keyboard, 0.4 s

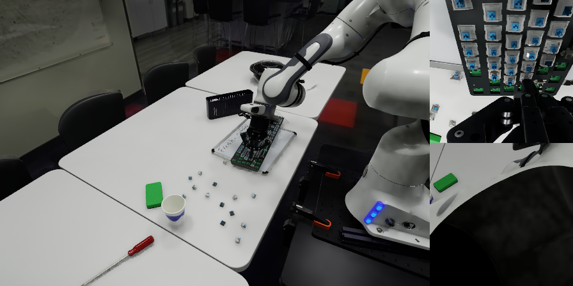R 134 636 752, -23 89 -40, 90 4 -44, 2. Camera 689, -1 60 80, 100 2 0

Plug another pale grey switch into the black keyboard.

> a2 r6 w4 z15
